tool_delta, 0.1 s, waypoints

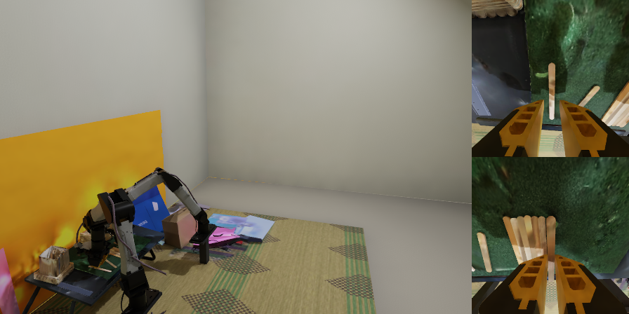R -561 810 1415, -9 99 9, 32 -5 95, 8. L -618 821 1257, -11 99 7, 19 -5 98, 21. Camera 855, 0 25 97, 100 0 0

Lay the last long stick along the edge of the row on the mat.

R499499509501500500495 L499500509500500500499
